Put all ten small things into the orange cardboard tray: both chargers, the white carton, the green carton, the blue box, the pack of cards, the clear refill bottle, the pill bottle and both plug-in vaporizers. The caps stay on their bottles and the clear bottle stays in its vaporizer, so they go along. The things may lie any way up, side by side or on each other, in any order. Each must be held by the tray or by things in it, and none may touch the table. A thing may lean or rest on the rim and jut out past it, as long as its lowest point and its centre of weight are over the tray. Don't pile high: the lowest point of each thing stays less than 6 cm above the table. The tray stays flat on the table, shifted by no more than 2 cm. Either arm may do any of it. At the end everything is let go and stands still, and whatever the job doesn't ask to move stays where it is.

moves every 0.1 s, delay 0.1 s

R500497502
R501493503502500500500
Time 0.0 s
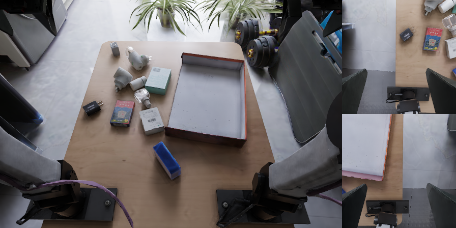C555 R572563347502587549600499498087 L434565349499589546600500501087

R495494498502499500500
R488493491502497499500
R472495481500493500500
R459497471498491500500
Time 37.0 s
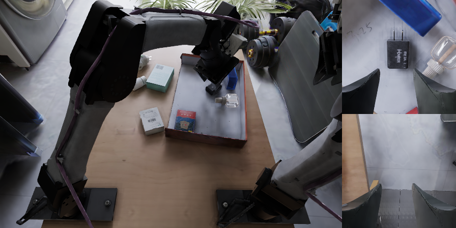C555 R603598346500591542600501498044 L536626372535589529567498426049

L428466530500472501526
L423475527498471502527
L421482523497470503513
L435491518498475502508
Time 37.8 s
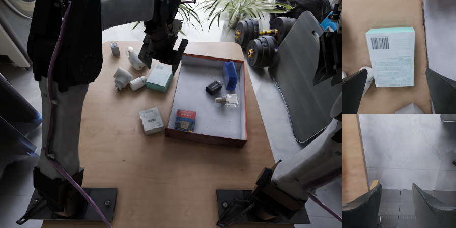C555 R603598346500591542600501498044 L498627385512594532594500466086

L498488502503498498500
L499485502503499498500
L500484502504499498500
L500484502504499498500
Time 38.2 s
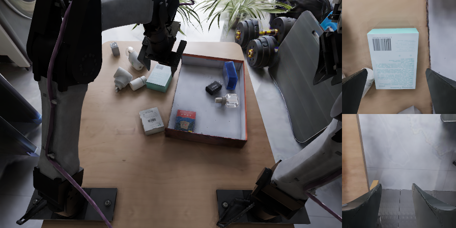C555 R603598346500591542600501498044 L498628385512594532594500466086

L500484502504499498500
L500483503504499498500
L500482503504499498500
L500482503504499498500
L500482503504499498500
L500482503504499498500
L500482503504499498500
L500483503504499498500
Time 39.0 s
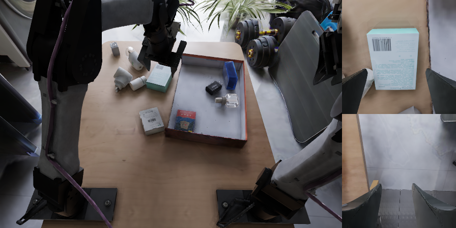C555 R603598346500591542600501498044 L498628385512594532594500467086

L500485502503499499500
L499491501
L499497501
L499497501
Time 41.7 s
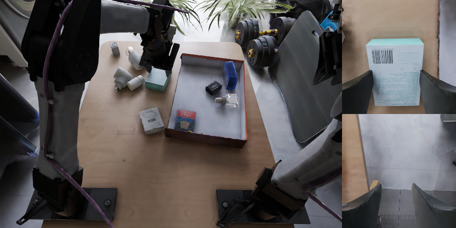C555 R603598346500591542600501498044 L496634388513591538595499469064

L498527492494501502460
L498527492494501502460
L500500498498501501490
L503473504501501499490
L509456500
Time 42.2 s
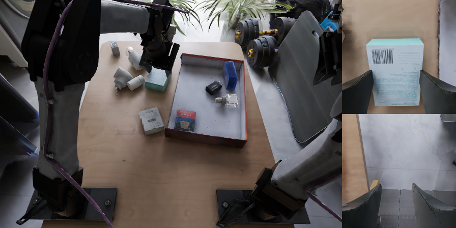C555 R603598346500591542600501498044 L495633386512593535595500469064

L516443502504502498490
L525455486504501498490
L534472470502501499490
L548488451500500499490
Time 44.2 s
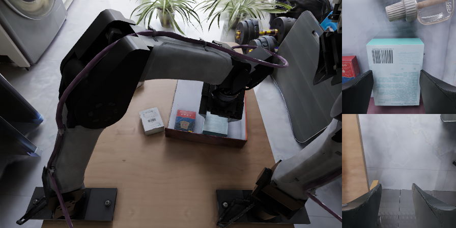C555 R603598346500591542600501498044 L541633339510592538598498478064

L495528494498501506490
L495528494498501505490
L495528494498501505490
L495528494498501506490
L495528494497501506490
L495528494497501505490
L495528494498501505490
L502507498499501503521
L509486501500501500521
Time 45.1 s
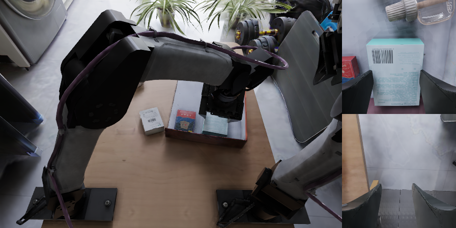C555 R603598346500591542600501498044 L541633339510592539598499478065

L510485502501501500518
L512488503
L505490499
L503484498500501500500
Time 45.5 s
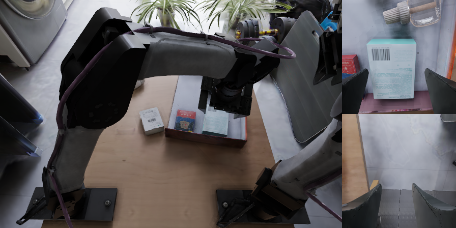C555 R603598346500591542600501498044 L542628339510592539598499478083

L505473500
L505465500
L489474501501496499500
L473487502500492500500
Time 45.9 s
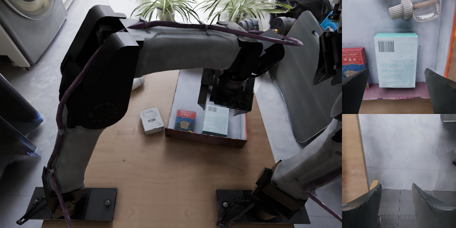C555 R603598346500591542600501498044 L541620339509592538598500479083

L450498500500486501500
L432507500499480503500
L424508500499477502500
L425506500501475501500
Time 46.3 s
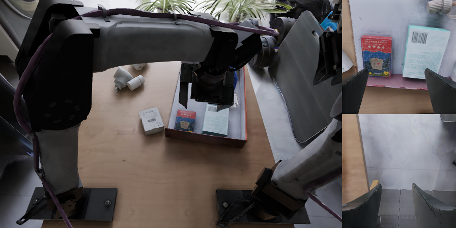C555 R603598346500591542600501498044 L521618339501593538600501496083

L426505500501476501500
L428506500501476501500
L440514500500480501500
L452522500500484501500
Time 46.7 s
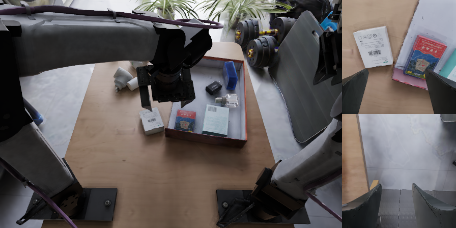C555 R603598346500591542600501498044 L497618339491592538597500523083

L471525498499491502500
L482524496499495503500
L492516497499498502500
L494510498
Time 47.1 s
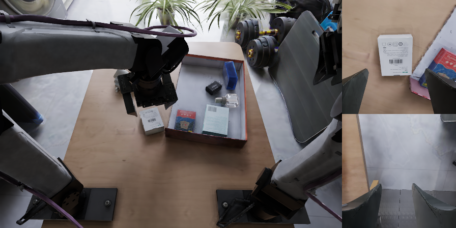C555 R603598346500591542600501498044 L491623339488592537595500530083

L496507499
L496507499
L497507498
L497507498
L497507498
L497507498
L497507498
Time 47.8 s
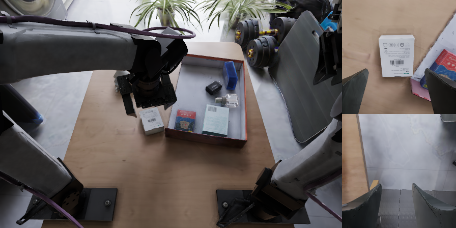C555 R603598346500591542600501498044 L490623339488592537595500531083

L497506499
L498504499
L498503500
L498503500
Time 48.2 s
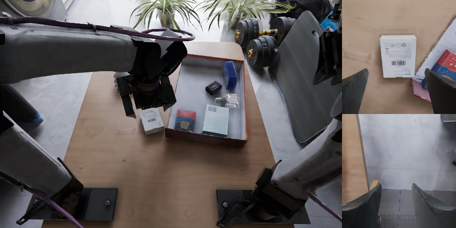C555 R603598346500591542600501498044 L490624339487592537595500531083

L499503500
L499503500
L499503500
L499503500
L499503500
L499503500
L499503499
L499503499
L499502499
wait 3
L500514498499500502495
L501526496498501502495
L500534495497501503500
L499535494497500503500
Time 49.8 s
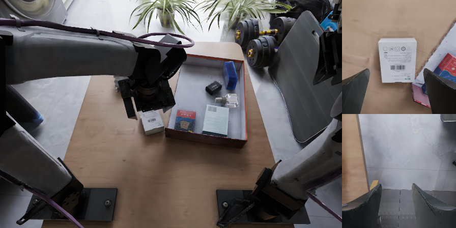C555 R603598346500591542600501498044 L490630339487592537595500531079

L499529495497500502500
L500523496
L501517496
L500512496
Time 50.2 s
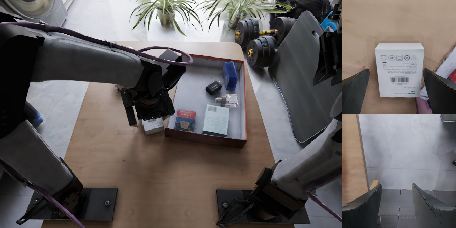C555 R603598346500591542600501498044 L489637339486592536595502532079

L500508496499501501460
L501506497499501501460
L500506496498501502460
L500506496498501502460
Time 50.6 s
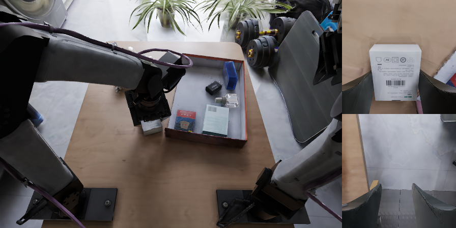C555 R603598346500591542600501498044 L489638339487592537595501532058

L500506496498501502460
L500506496498501502460
L505484501500501500490
L510463506503501497490
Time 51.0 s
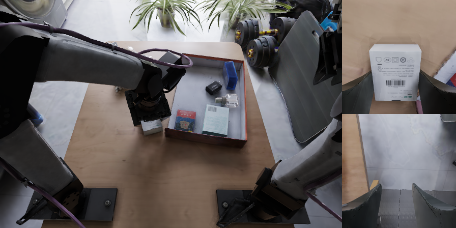C555 R603598346500591542600501498044 L489638338486592536595502532058

L512442509504501496490
L516426513507501493490
L518429512508503493490
L519441509507504493490
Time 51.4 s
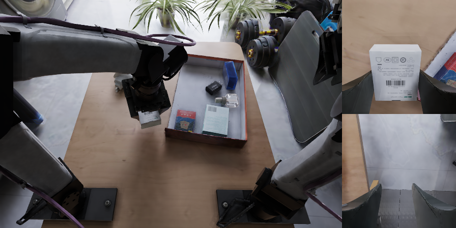C555 R603598346500591542600501498044 L490622339486592536595502532058

L534466505504514496490
L549482503501524498490
L564490501500533500490
L571496499499539500490
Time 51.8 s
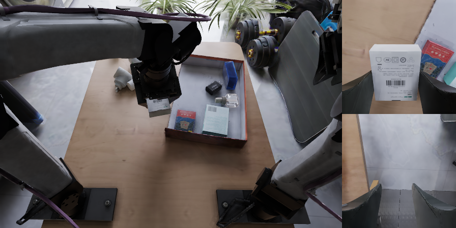C555 R603598346500591542600501498044 L501615340493592539599501515058

L560501499500534499490
L547504499500527498490
L523523496498517500490
L509540494497511502490
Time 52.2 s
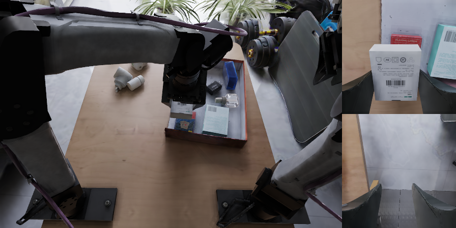C555 R603598346500591542600501498044 L516619340505591540599500488058

L500544491496507503490
L497544489495505504490
L502528492496504502490
L503517494497504500490
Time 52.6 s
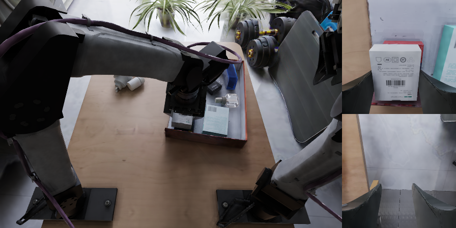C555 R603598346500591542600501498044 L515632339503592539599503485058

L504509495498504500490
L503509493497503500490
L502509493497503500490
L502509493497503500490
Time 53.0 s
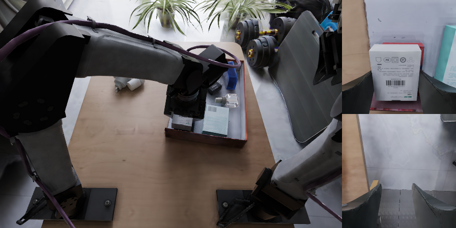C555 R603598346500591542600501498044 L515632339504592539599502484058

L502509493497503500490
L502509493497502501490
L502509493497502501490
L502509493497502500490
L501502498498501499515
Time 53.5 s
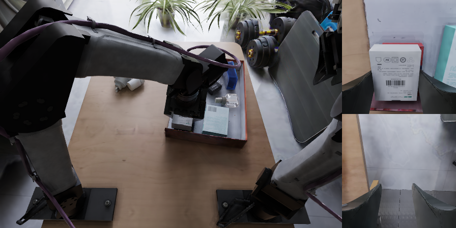C555 R603598346500591542600501498044 L515632339504592539599502483058

L499495503499501498515
L502491505500501497513
L506486505500501496500
L507477505501501496500
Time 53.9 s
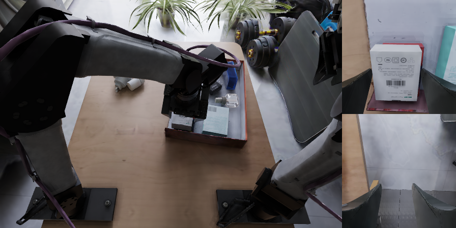C555 R603598346500591542600501498044 L515632339505592539599502484072

L508466506502501495500
L509451507503501494500
L510437508503501493500
L505440517505499492500
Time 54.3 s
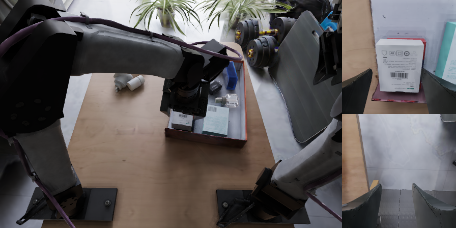C555 R603598346500591542600501498044 L514625339502593537599505484072

L500449525507497492500
L482472537506492495500
L470487547506488498500
L463489561509485499500
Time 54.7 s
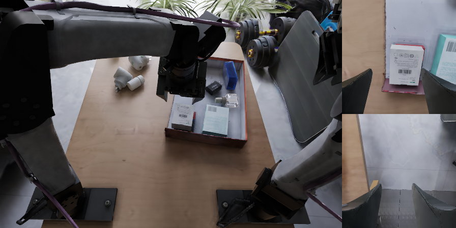C555 R603598346500591542600501498044 L509617349502591541600501494072

L462490567511484499500
L462491570511483500500
L461493570510483502500
L459492570510483502500
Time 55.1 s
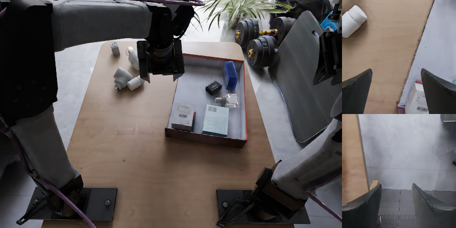C555 R603598346500591542600501498044 L495617370492587549599500516072

L458492570511483503500
L458492569511483503495
L458493567510483504495
L459494564509483505500
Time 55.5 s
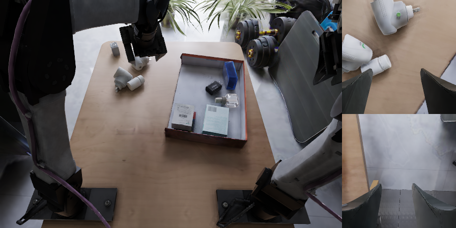C555 R603598346500591542600501498044 L481617392479581554593500536068

L460494563509483505500
L468494551508486504500
L473495540506488504500
L484495525504492502500
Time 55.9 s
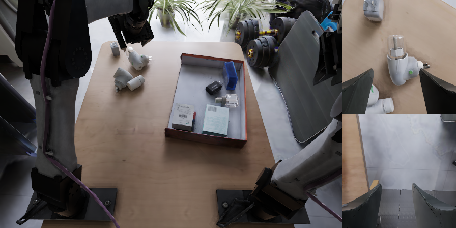C555 R603598346500591542600501498044 L469618409466576555586502551068

L492496517504495501500
L497496510503498500500
L499495508
L499496508
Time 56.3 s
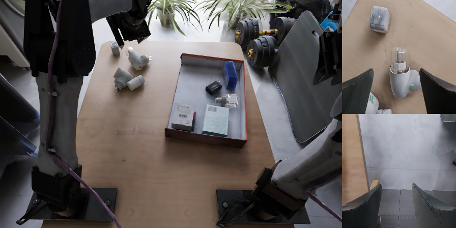C555 R603598346500591542600501498044 L467618412463575555585502553068

L499496508
L499496507
L499496508
L499496507
L499496507
L499496507
L499496507
L499496507
L500496507
L500497505
L500499503
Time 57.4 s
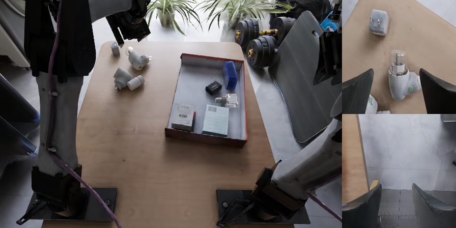C555 R603598346500591542600501498044 L467617413463574556584501554068

L500499502
L500499502
L500499502
L500500502
L500500502
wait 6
L498511500499498501500
L496522500497497501500
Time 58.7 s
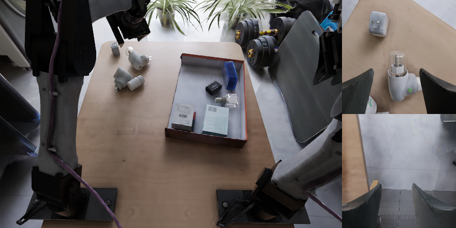C555 R603598346500591542600501498044 L467618414463574557584501554068

L495533499497496501500
L495538499498496500500
L495536495498497500500
L495538490496498501500
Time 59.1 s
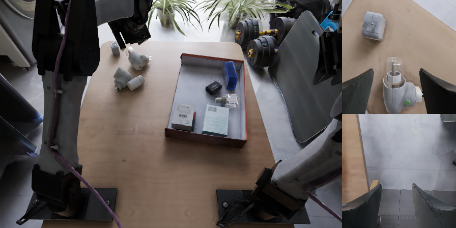C555 R603598346500591542600501498044 L466625417462573557583499556068

L496536488495499501500
L497531488495499501500
L497525488495499501500
L498520489496499501500
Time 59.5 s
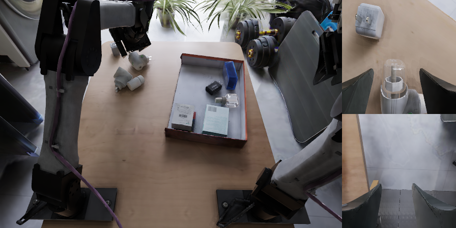C555 R603598346500591542600501498044 L466632416461573556582500557068

L497516489496499501460
L497515489496499501460
L498514489496500501460
L498514489496500501465
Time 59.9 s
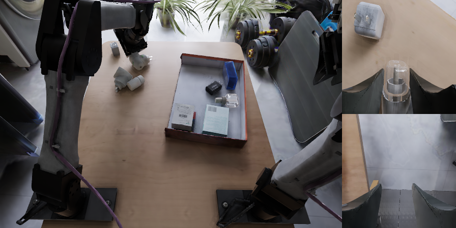C555 R603598346500591542600501498044 L466633416461573556582500557035

L498515489496500501465
L498515488495500501465
L500490493498500500490
L501465498502500499490
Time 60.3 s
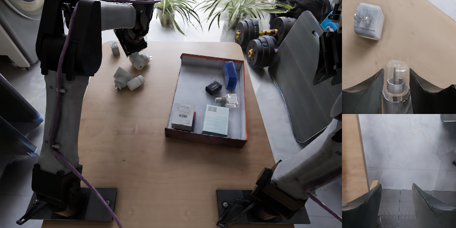C555 R603598346500591542600501498044 L466632416460573556582500557035

L511450493503501499490
L522436491505502498490
L536446473504503498490
L552455459505504498490
